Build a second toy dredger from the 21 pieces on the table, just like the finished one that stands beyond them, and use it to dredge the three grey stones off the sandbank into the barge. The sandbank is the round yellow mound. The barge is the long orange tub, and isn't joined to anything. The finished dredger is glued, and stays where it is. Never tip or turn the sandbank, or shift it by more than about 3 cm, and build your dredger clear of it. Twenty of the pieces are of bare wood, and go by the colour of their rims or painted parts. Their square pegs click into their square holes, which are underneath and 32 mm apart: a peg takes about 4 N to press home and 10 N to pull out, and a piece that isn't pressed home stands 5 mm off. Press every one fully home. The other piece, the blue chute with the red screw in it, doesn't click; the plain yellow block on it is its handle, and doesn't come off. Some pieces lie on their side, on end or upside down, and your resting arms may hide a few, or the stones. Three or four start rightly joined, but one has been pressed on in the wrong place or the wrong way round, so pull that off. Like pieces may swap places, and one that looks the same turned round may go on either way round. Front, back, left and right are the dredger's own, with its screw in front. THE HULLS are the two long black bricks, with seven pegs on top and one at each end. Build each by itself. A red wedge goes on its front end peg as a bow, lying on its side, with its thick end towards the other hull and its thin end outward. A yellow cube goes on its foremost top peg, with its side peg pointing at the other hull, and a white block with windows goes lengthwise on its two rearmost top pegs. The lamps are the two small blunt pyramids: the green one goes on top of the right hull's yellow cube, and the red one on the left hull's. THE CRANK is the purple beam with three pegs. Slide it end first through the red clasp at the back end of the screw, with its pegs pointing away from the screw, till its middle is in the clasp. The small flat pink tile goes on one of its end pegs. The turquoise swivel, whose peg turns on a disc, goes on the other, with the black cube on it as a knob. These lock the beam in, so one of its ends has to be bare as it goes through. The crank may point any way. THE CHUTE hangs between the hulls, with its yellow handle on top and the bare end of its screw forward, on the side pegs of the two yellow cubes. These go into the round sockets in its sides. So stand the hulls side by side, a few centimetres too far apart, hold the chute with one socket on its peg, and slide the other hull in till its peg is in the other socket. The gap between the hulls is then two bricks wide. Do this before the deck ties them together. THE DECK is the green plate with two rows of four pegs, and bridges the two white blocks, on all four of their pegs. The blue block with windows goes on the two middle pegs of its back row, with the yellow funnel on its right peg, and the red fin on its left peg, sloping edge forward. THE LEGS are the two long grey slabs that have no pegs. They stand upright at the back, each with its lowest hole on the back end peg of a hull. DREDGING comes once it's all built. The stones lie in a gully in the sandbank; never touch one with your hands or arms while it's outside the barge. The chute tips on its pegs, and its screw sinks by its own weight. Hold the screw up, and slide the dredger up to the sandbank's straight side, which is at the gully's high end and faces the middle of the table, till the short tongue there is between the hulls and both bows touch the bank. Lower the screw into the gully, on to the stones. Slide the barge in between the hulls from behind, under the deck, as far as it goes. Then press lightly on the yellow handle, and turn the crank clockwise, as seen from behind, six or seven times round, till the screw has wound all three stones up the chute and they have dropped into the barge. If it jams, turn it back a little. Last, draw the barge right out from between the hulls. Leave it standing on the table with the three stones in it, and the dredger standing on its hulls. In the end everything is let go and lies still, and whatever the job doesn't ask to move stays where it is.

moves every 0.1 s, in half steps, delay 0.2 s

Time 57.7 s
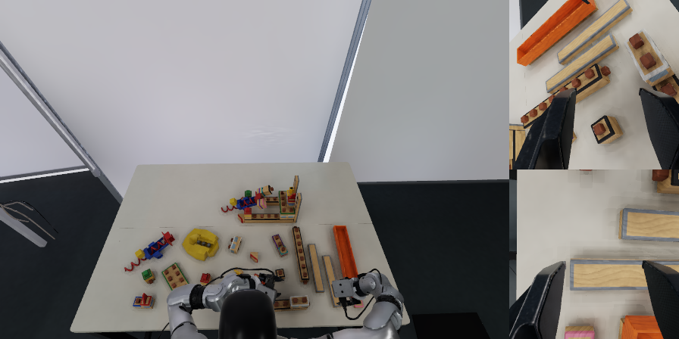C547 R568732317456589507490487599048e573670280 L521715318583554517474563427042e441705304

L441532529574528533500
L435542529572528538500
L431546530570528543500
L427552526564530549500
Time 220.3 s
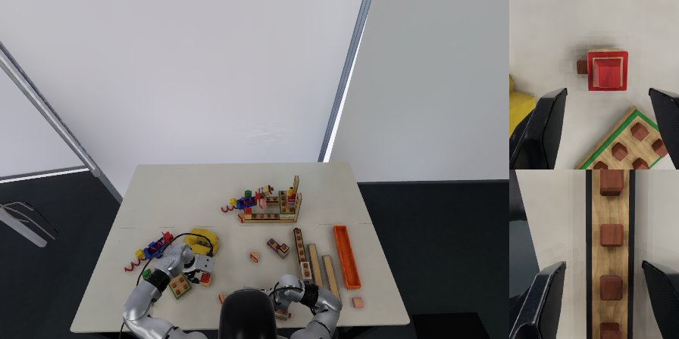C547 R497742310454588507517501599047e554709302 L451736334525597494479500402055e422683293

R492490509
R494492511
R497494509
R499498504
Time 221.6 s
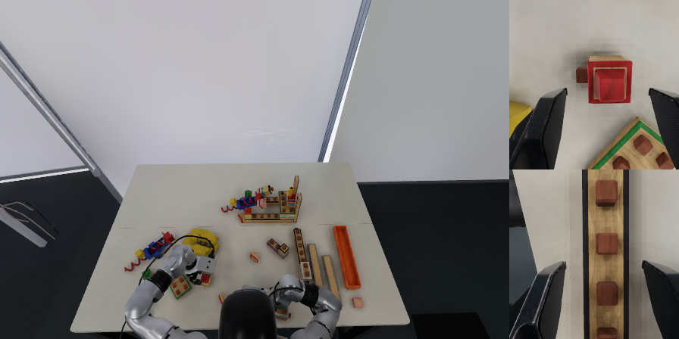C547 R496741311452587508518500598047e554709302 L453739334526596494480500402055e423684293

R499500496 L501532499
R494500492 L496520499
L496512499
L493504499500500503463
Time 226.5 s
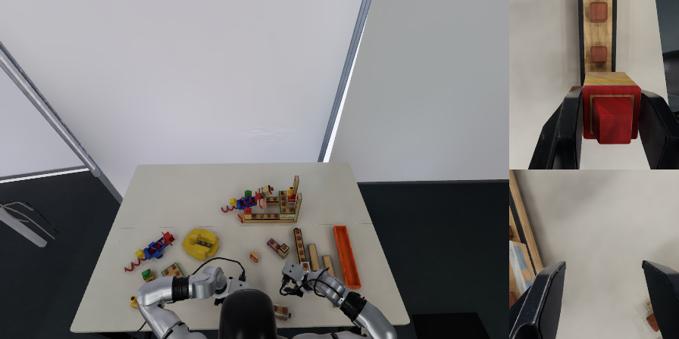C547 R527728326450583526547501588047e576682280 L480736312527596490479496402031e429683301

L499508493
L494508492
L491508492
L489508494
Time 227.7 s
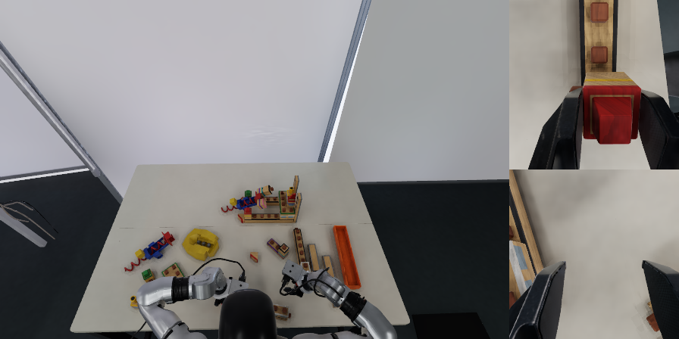C547 R527728326450583526547501588047e576682280 L480736312527596491479497402031e429684301

L493510496
L493510496
L493510496
L491510494
L493510496
L493510496
L493510496
L493510496
L492510500
L492510503496498504490
L493510501496498504490
L496510501
L496510499
L496510496
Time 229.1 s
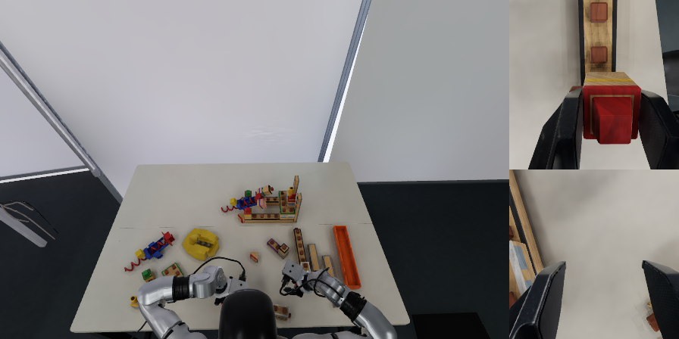C547 R527728326450583526547501588047e576682280 L481736312527596489479495402031e429683301

L493510493
L493510493
L489510494
L486510497
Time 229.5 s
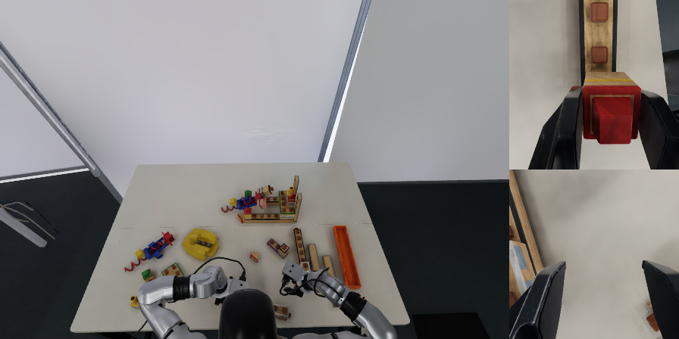C547 R527728326450583526547501588047e576682280 L481736312526596490479495402031e429683301

L484510502
L484510504496496504490
L490510507497496506490
L493510507497494506490
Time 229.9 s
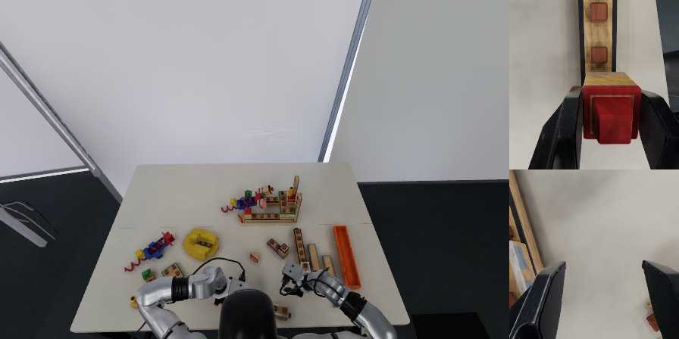C547 R527728326450583526547501588047e576682280 L480736312527596490478496403031e429683301

L497510506499494504490
L500510503500494503490
L500510497
L499510493
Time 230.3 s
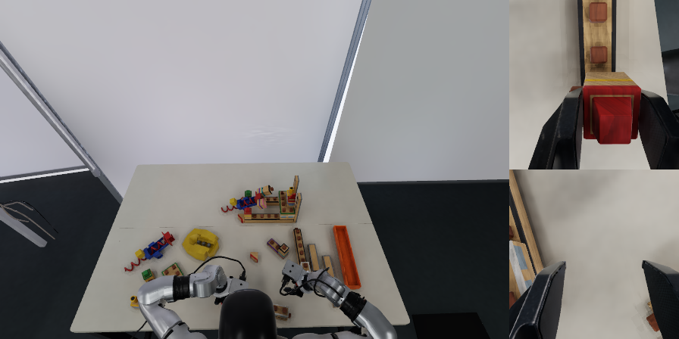C547 R527728326450583526547501588047e576682280 L481736313526596488478494403031e429683301

L494510489
L490510487
L486510492
L480510495
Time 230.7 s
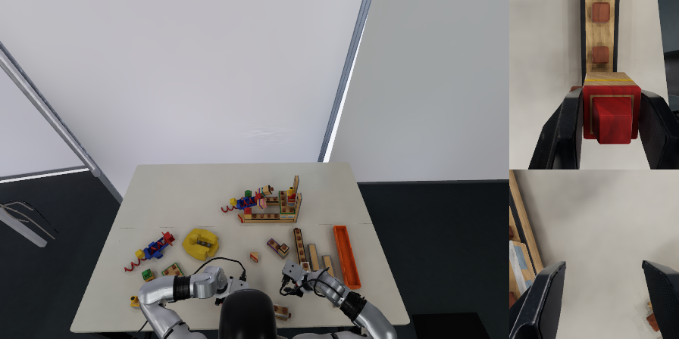C547 R527728326450583526547501588047e576682280 L481736313526596491480496402031e429684301

L482510502496498504490
L482510507494498506490
L484510504494496506490
L490512501497494506490
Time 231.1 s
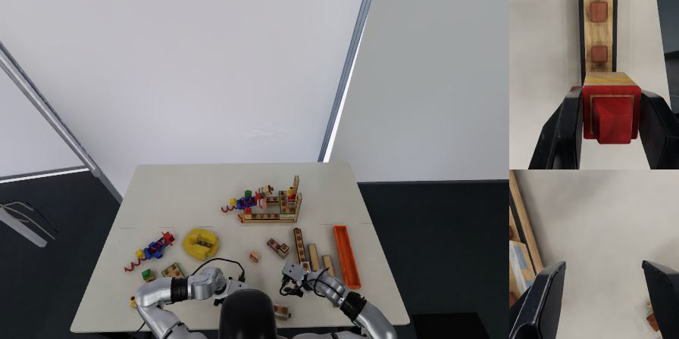C547 R527728326450583526547501588047e576682280 L480736312528596491478497402031e428683300

L494512497497492506490
L496512496497492506490
L493512496497494506490
L493512496499496504490
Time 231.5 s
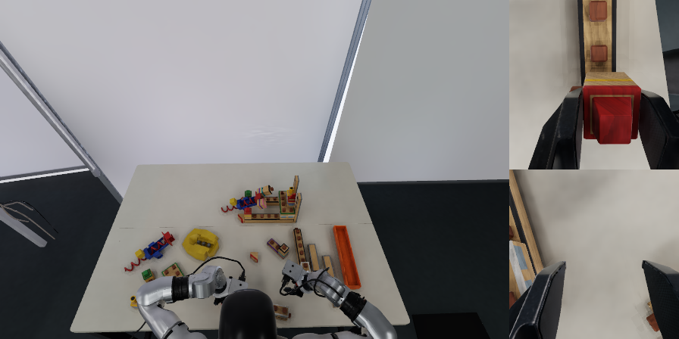C547 R527728326450583526547501588047e576682280 L480736313527596489478495403031e429683301

L493512496
L491512497
L491512497497496503490
L491512497497496503490
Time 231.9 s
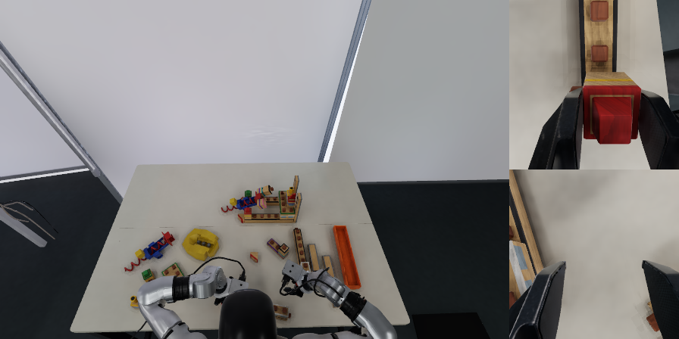C547 R527728326450583526547501588047e576682280 L480736313526596490478495402031e429683301

L491512497497496503490
L491512497497496503490
L491512497497496503490
L491512497497496503490
L491512497497496503490
L491512497497496503490
L493512496497496503490
L496508499
L499502501499500501490
L499502504
L497502506
L497502509
L496502510
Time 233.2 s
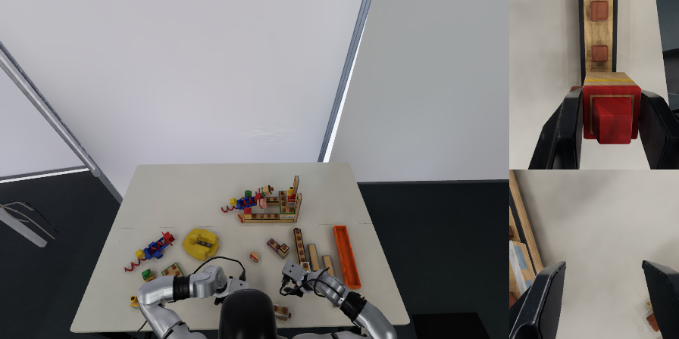C547 R527728326450583526547501588047e576682280 L480736313526596489478494403031e429683301

L496502510
L496502510
L496502507
L496502507
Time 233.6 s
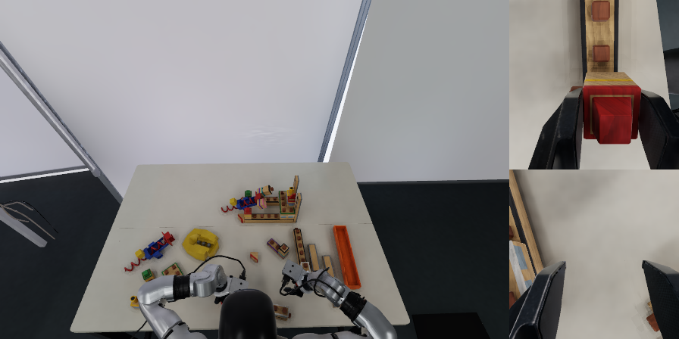C547 R527728326450583526547501588047e576682280 L480736313526596488478494403031e429683301

L496502507
L496502507
L497502503
hold
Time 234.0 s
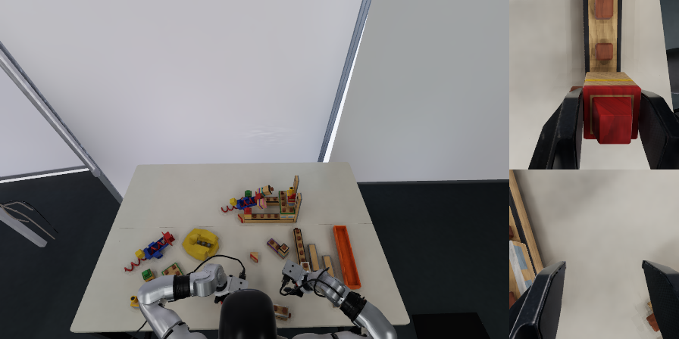C547 R527728326450583526547501588047e576682280 L480736314526596488478494403031e429683301

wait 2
L499502499
L499504496496500501490
L500504497
L503502497
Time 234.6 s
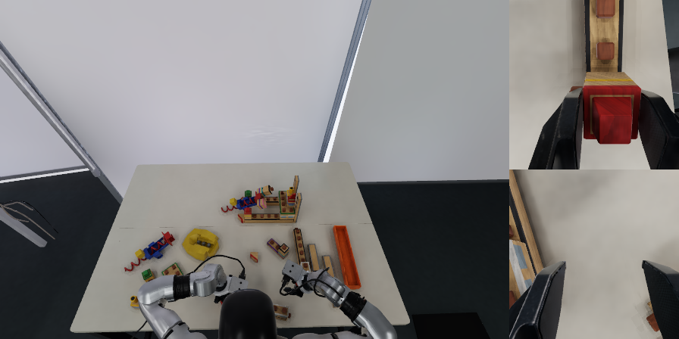C547 R527728326450583526547501588047e576682280 L480736314526596489478494403031e429683301

L503500497
L503500497
L503500497
L503498497
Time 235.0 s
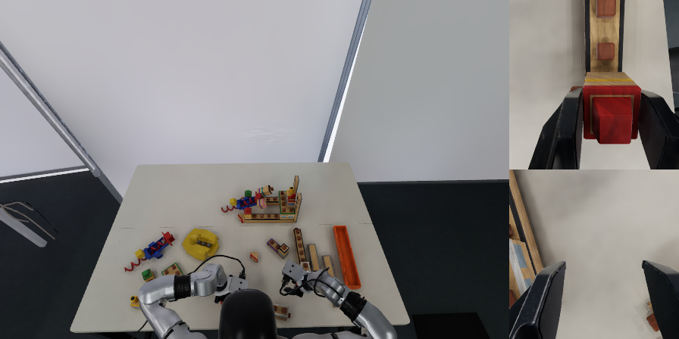C547 R527728326450583526547501588047e576682280 L480737314525596488479493402031e430684302

L504498496
L503498497
L503498497
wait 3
L497512494497500500490
L494524492494498503490
L493528490490498507490
L489528486485498510490
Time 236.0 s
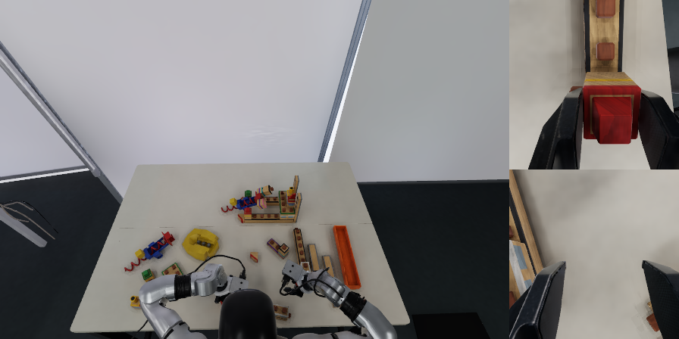C547 R527728326450583526547501588047e576682280 L480737314525596487479493403031e430684302

L489526483494498509490
L489526480503498506490
L489526483499498499490
L489524486489496494490
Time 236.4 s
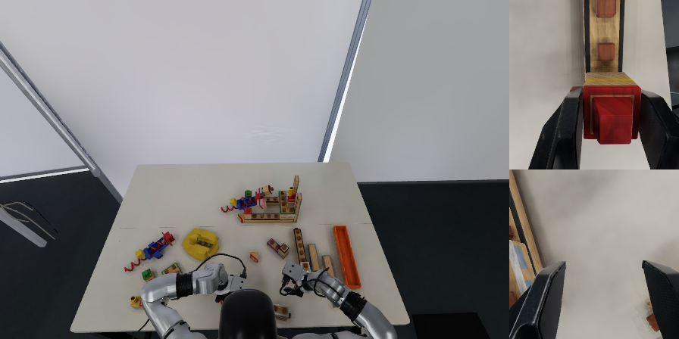C547 R527728326450583526547501588047e576682280 L480738314524596486479491403031e431684303

L493516493490498499490
L499508496496500504490
L499506499500500506490
L499504499501500504490
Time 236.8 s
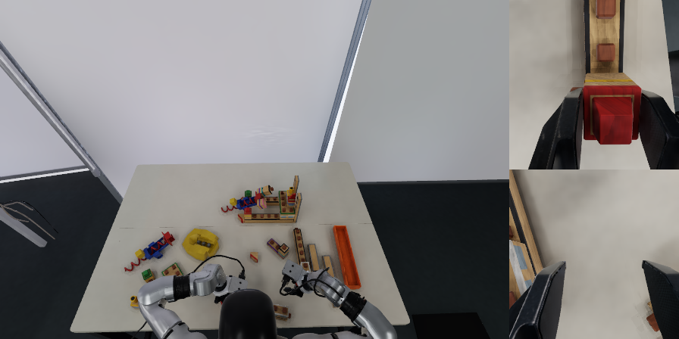C547 R527728326450583526547501588047e576682280 L480738314527595487479493403031e429684301

hold
L497504500
L497504500
L497504500
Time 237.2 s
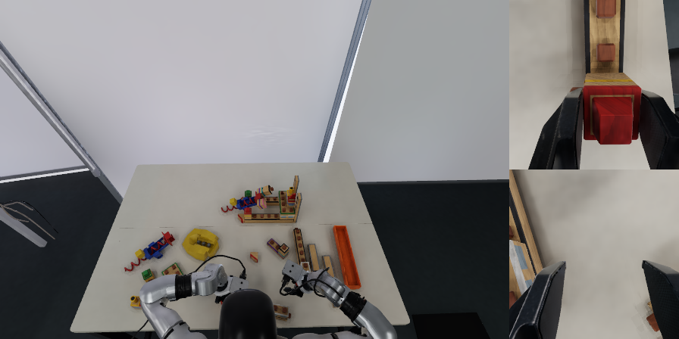C547 R527728326450583526547501588047e576682280 L480738314525596487479492403031e430684302

L497504500
L497504500
L497504500
L497504500
L497504500
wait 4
L497504500500498500517
L497504500500498500517
L499502501500500500512
hold
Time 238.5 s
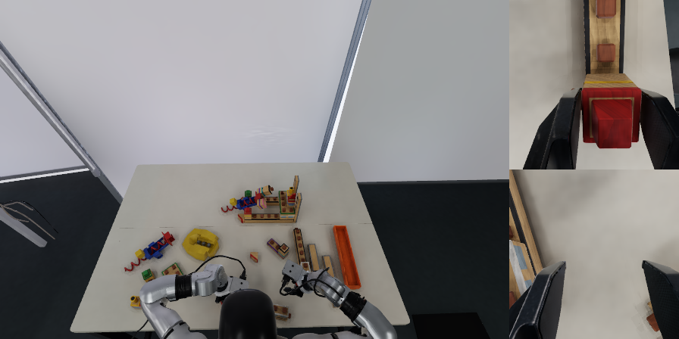C547 R527728326450583526547501588047e576682280 L480738314525596487478493403040e430684302

hold
hold
hold
L496482501
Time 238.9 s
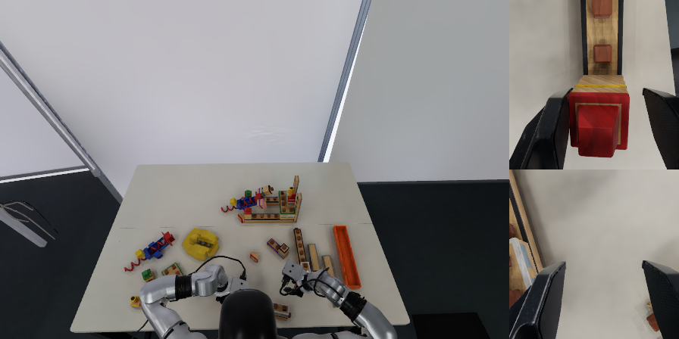C547 R527728326450583526547501588047e576682280 L480739314525596488478493403047e430684302

L490464504
L489452506
L494448503
L501466499
